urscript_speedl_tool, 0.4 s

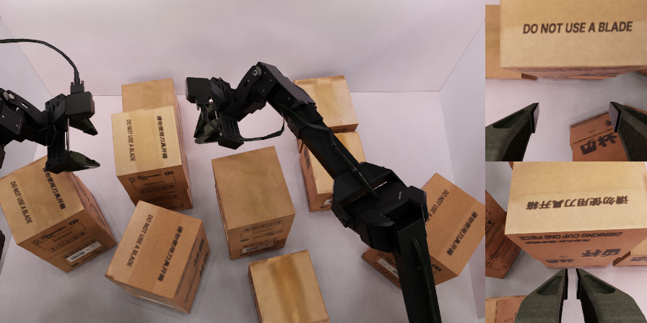R -91 757 431, -64 75 -17, -20 5 98, 6. L -306 753 398, 44 90 9, 20 0 -98, 69. Camera 985, 0 90 44, 100 0 0

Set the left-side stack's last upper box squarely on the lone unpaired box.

speedl(in_tool([0.000, 0.000, -0.001, 0.00, 0.00, 0.00]), a=5) # right
rq_move(233) # right
speedl(in_tool([0.000, -0.001, 0.000, 0.00, 0.00, 0.00]), a=5) # left
rq_move(0) # left
